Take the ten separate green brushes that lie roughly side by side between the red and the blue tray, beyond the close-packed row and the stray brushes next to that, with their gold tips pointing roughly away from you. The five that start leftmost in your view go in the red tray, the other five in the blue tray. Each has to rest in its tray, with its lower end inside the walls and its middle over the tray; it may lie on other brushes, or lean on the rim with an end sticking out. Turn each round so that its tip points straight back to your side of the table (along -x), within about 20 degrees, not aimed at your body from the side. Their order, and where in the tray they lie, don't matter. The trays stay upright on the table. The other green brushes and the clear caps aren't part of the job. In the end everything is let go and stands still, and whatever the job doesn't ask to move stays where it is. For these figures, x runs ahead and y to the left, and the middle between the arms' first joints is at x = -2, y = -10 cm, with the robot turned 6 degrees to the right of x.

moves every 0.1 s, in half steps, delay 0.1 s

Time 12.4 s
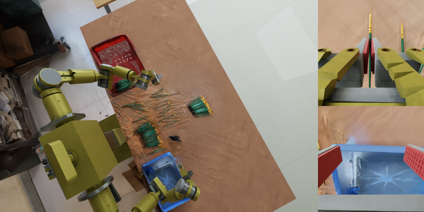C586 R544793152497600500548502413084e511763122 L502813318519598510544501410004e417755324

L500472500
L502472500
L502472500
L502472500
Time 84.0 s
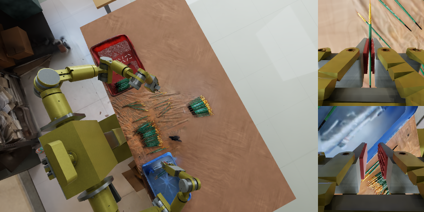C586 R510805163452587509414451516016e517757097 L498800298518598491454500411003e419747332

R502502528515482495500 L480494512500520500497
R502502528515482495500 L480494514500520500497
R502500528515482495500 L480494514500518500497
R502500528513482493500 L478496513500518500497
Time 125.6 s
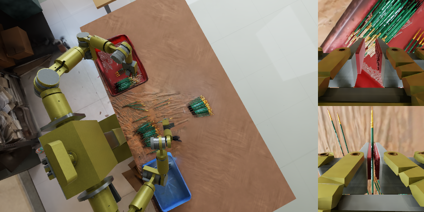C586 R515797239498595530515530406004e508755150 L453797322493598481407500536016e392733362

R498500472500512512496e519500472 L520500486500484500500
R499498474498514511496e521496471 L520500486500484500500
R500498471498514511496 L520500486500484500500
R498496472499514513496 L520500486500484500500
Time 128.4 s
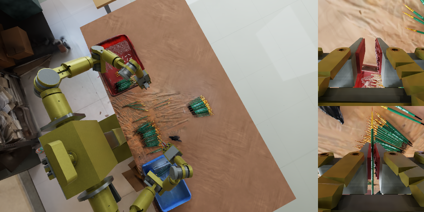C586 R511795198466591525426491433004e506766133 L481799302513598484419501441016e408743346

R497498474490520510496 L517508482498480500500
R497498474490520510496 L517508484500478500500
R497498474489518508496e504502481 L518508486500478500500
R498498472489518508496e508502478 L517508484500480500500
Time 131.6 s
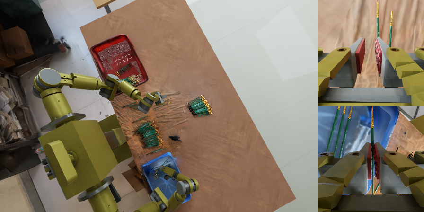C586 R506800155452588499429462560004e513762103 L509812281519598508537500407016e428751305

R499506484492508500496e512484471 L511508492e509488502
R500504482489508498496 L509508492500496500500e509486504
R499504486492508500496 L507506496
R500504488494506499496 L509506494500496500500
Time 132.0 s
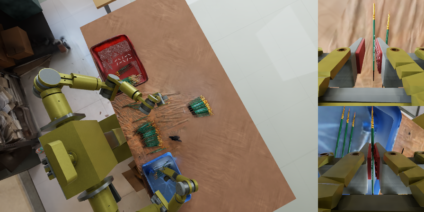C586 R506801151452588497434466567004e514760099 L511813279519598508540500408016e430750304

R500502490496506499496e507490482 L507504494
R500502492494506499496e509488482 L504506497
R501502487491508498496 L502508500
R500502492491510498496 L502508498
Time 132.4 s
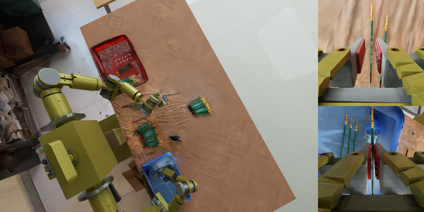C586 R506802149453588495437470572004e515759097 L512815278519598508542500409016e430749303

R498502492492510500496 L504506497
R499502494494508499496 L502506498
R501502494496506499496 L502506500
R499502494496504499496e506490489 L502504500
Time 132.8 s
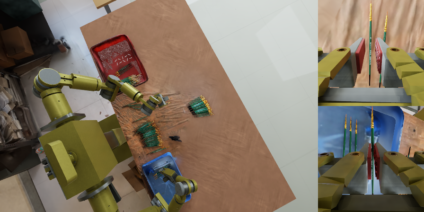C586 R505802148453588494442474577004e515759096 L513816278519598508542500409016e430749302

R499502496e508488488 L500504500
R501500494498502498496 L500504500
R501500494 L500506500
R499502494498502500496 L500506500
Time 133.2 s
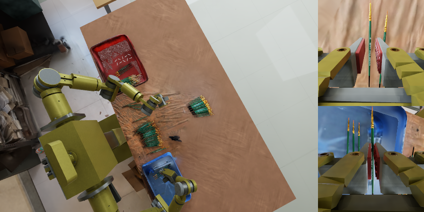C586 R506803146453588492443477579004e515758094 L513817278519598508542499409016e430749302

R499502494 L500506500
R501500496498502498496 L500504500
R501500496498504498496 L500504500
R499502496 L500504500
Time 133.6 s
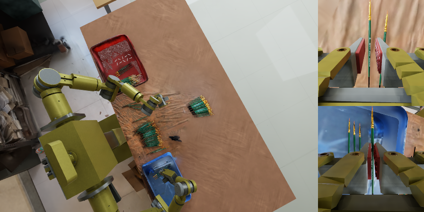C586 R505803146453588492445478580004e515758094 L513818278519598508542499409016e430750302

R499502494498502500496 L500506500
R499502494 L500506498
hold
Re505492495
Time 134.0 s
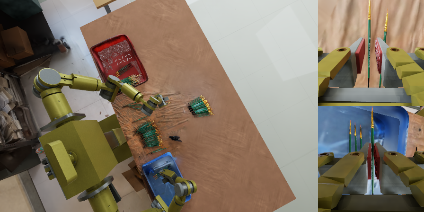C586 R505803145453588492446479581004e515758093 L513819278519598508542499409016e430750302

Re505492495
hold
hold
hold
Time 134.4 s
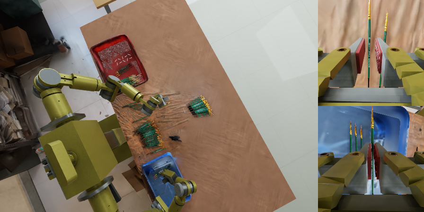C586 R505803145453588492446479581004e515757092 L513819278519598508542499409016e430750302

R500510500 L498504502500502500500
R500522500 L499508504500504500500
R500528500 L498510502
R500528500 L500506500
R498528498 L500504500500502500495
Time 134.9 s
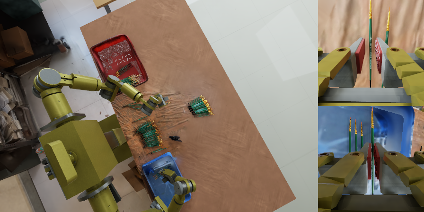C586 R505808145453588492445479581004e514759091 L513820278519598508540500408016e429751302

R498528498 L500502502500502500495
R500528498 L500504500500500500494
R500526500
R498520500 L500502500
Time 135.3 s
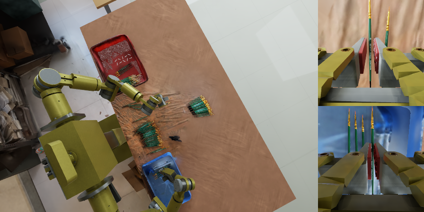C586 R505813145453588492445479581004e512760091 L513821278520598508539499408010e429751303

R498514500 L500502500
R500508500498500500514 L500502500500500500490
R500502498498500500514 L500502500500500500490
R500500500500500500513
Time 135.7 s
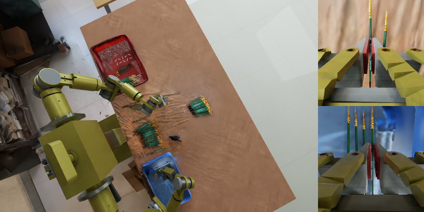C586 R505816145453588491446479581009e511761090 L514821278520598507539499408004e429751302

hold
hold
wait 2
R500494500 L498500500
R500490500 L500498500
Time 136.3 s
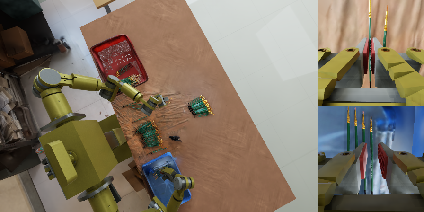C586 R505816145453588491446479581016e512761091 L514821278520598507539499408004e429751302

R500482500 L500492502
R500478500 L500488500
R502476502 L500480500
R502476502 L500474500
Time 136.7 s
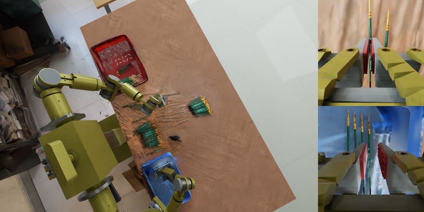C586 R505812145453588491446479581016e513760091 L513820278519598508539500408004e429750303

R500476502 L502470500
R500476500 L502470500
R500476500 L502472500
R500476502 L502472500
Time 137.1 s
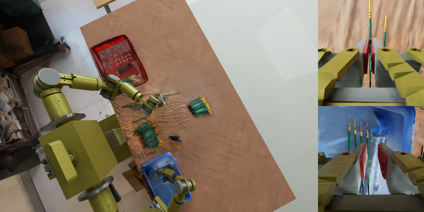C586 R505807145453588491446479581016e514758092 L513813278519598509539500408004e431748303

R502488502 L500484500
L502494500
hold
hold
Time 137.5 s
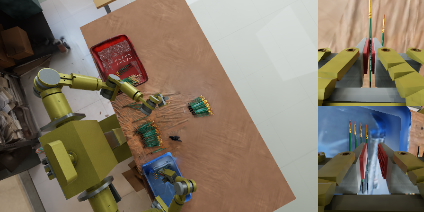C586 R505805145453588491446479582016e515758092 L513811278520598508539500408004e431747303

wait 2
R500498512504496501500 L493496506500504500497
R501496524508490500500 L486490509500510500497
R500496529517482503500 L482490514500520500497
R500496529523474503500 L484490513500528500497
R502498528525474503500 L484490513500530500497
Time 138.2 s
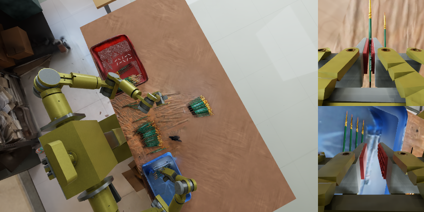C586 R505804149453588494437471573016e515758094 L511809280521598506528500404004e430748307

R502498528525474503500 L484490513500530500497
R501498526525474503500 L484492513500528500497
R502498528525472501500 L484490513500528500497
R502498528522478499500 L482490514500524500497
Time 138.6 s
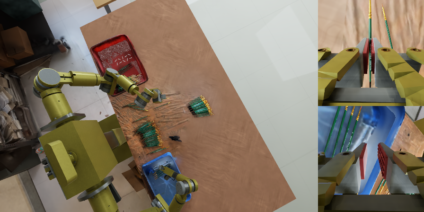C586 R506804155452588501425458551016e515758095 L507807282521598501506500400004e427749314

R500500529520482500500 L482490514502520500497
R499500527518484500500 L484490513502520500497
R502500528516484499500 L484490513500520500497
R502500528516482497500 L484490513500520500497e488508513
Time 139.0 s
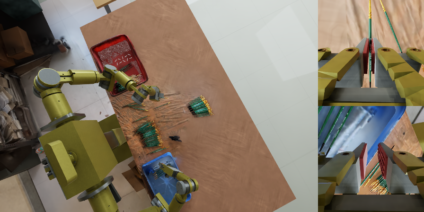C586 R506803161451587507419452532016e515759096 L504805284521598498489500401004e425749319

R500500529518482498500 L484490513500520500497e487510509
R500500529518484496500 L484490511498518500497
R502500528517484494500 L484490513500518500497
R501502526518482496500 L484490513500520500497
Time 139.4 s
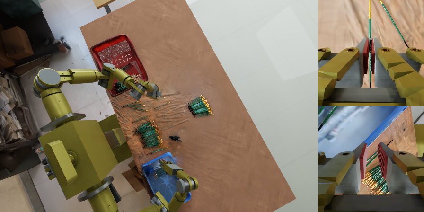C586 R506804167452587512414451515016e515760098 L500803287520598495474500403004e423750323

R501502526515482495500 L484490513500520500497
R500500529515482493500 L484490513500520500497e490506510
R500500529517482494500 L484490513500520500497e489506508
R502502528517482494500 L482492512500518500497
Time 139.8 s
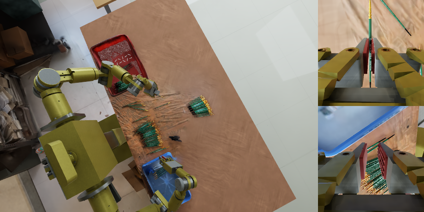C586 R506804174454587517411454494016e514760100 L496800290519598491458500409004e420750327

R502502528515482493500 L482494514500518500497
R500500529515482493500 L482494514500520500497
R500500529515482493505 L482494514500520500497
R501500526514482491505 L482496514500520500497
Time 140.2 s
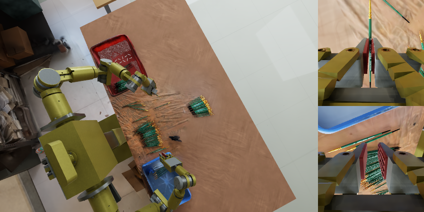C586 R507804180456587521411461477017e514761102 L492799292517598488445500417004e418749331

R501500526514482491500 L483496516500518500497
R502502528513482491500 L483496516500518500497
R500502529513480491500 L482498514500520500497
R500500529513480491500 L480498514500520500497
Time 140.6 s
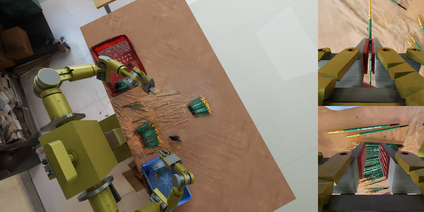C586 R507804186459588524413471460019e514761105 L488798295515598486433500426004e415749335

R502500528513482491500 L481498516500518500497
R502500528513480491500 L483500516500520500497
R501500526513480491500 L482500514500520500497
R501500526511480492500 L482498514500518500497
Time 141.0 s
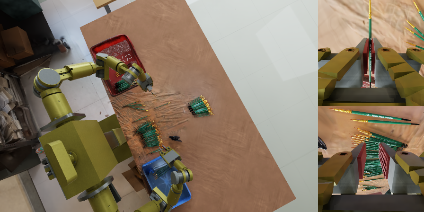C586 R507804192461588527419481445019e515761108 L484798298513598484422500437004e413748339

R500502529510480490500 L480500514500518500497
R500500529512480489500 L480500514500520500497
R502500528513480491505 L480500514500520500497
R502502528510480490505 L483500516502520500497
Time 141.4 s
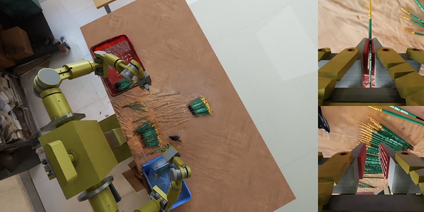C586 R508804198463588529428492431020e515761111 L480798300510598482414500450004e410747342

R501502526510480490500 L483500516500520500497
R500500529510480490500 L482500514500518500497
R502500528508480490500 L480500514500518500497
R502500528508480490500 L480500514500520500497
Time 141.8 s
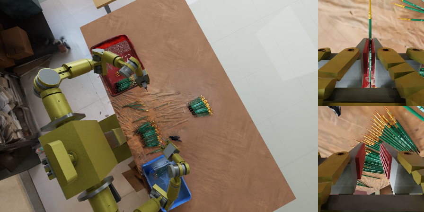C586 R508805203465589529437501422022e516760114 L477798303508598481408500461004e408746345

R502500528510480488500 L483500516500520500497
R499500527510480488500 L483500516500520500497
R499500527508480488500 L482500514500518500497
R502500528508480488500 L480500514500518500497
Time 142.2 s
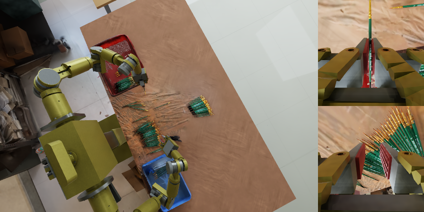C586 R508805209469590530451512414022e517759117 L473798306505598480403500476004e406745348

R502500528510480488500 L480500514500520500497
R502502528510480488500 L483500516500520500497
R500502529507480486500 L482500514500518500497
R500500529507482486500 L482500514502518500497
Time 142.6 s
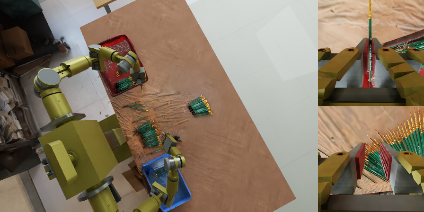C586 R509805215472591532466522409022e518758120 L469798309502598479400500491004e403743350

R501500526507482486500 L480500514502520500497
R501502526507480486505 L480500514500520500497
R502502528507480484505 L483500516500520500497
R502500528507482484500 L483500516500520500497
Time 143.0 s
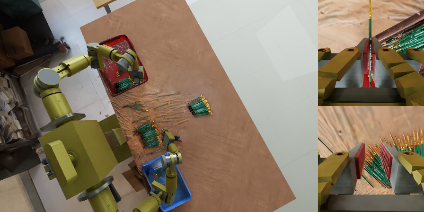C586 R509805221478591534483530406024e518757124 L465798311499598479400500506004e401742352

R499500527507482484500 L480500514500518500497
R501500526505480485500e489508525 L480500514500518500497
R501500526505480485500e484510530 L482500514500520500497
R498500531505482485500 L482500514500520500497
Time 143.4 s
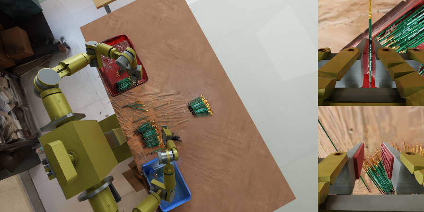C586 R510805228485592536503537407025e517756129 L461798315496598480403500523004e399741354

R498502529505482483500 L480500514500520500497
R500500529505482483500 L480500514500520500497
R501502526503484485500e479512529 L482500514500516500497
R502502528501486487500e472516534 L483500516500514500497
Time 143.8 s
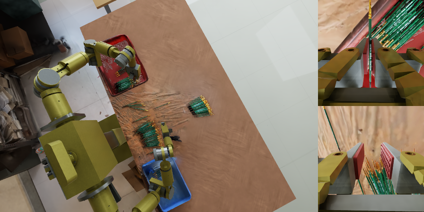C586 R510805234492593537520538410025e516757133 L457798317493598480407501537004e397740356

R496502531502488489500 L481500516500514500497
R500500529501488487500 L480500514500514502497
R501502526501486485505 L482500514500514502497
R502502528501486485505e472514532 L482500514500516500497
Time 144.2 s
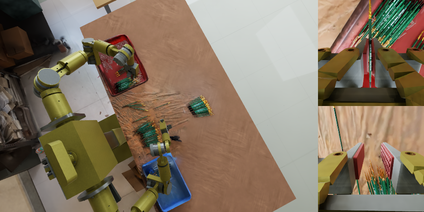C586 R510806239496593537530536412026e513758139 L453798320491598481411500546004e395739358

R501502526501486485500e464518534 L480500514502516500497
R494504530502488489500 L480500514500514500497
R499504527500488488500 L482502514500514500497
R502504528499486486500 L482502514500514500497
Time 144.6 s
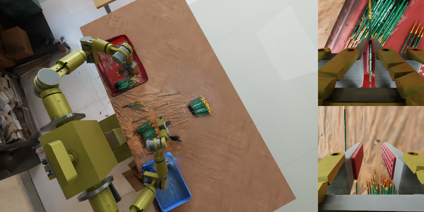C586 R510807244502593537542533416028e508759144 L450798323489598483417500556004e393738359

R502504528499486486500e477504529 L480500514500514500497
R499504527500486488500e472508530 L480500514500514500497
R496504529498488490500 L480500514500516500497
R500504529497488486500 L480500514500516500497
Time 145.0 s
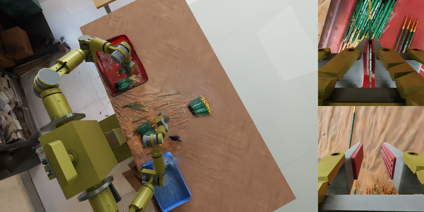C586 R511808251508593537555527421028e505759150 L445798326487598484425500566004e390737361

R500502529499486486500 L480500514500514500497
R501504526500486488500e478502523 L482500514500514500497
R503504526497486486500e473504526 L482502514500514500497
R495504527498486488500 L480504514500514500497
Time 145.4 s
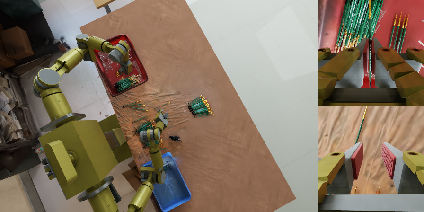C586 R512808256513592537565521427028e503757154 L442798329485598486432500573004e387736362

R498504529498486488500 L480504514500514500497
R502504528498488488500 L482504514500514500497
R501504526497486486500e479498525 L482506512500510500497
R501504526497486486500e474502524 L482510512500508500497
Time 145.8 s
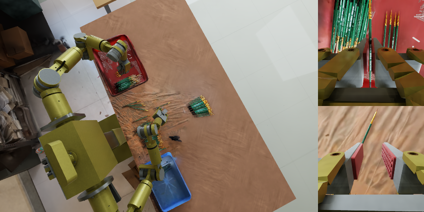C586 R512809262518591537573512433028e501755159 L438799332484598487440500580004e384736364

R497506527498488490500 L484510511500506500497
R499504523496488491500 L486508511500504502497
R501502516498492492500 L489506508e489488508
R501506514499494494500e478508511 L493510506e487490509
